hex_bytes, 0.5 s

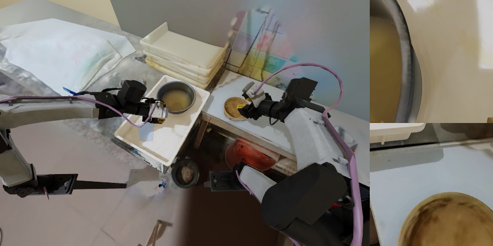R 259 438 326, -38 63 68, 68 -31 67, 44. L -97 512 316, 69 68 23, -9 41 -91, 51. Camera 609, 1 89 46, 100 -1 0

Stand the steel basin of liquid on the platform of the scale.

7FD8058008008008008907FF7FB806800804808772
